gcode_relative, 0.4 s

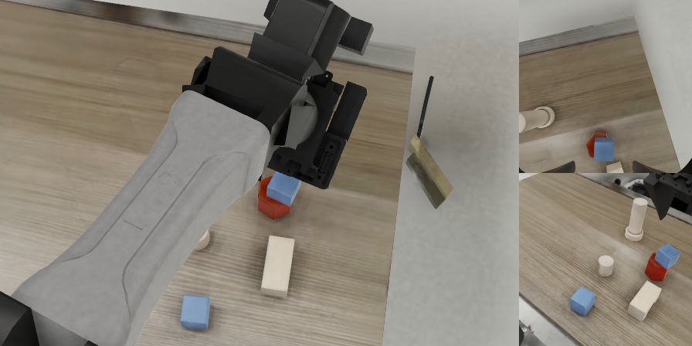R 302 -92 126, 44 -12 -89, -24 -97 2, 64. Camera -18 -127 827, 39 8 -92, 19 -98 0

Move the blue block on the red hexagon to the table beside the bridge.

G91 G1 X0.0 Y0.1 Z-1.0 A0.2 B0.3 C-0.2 S64.1
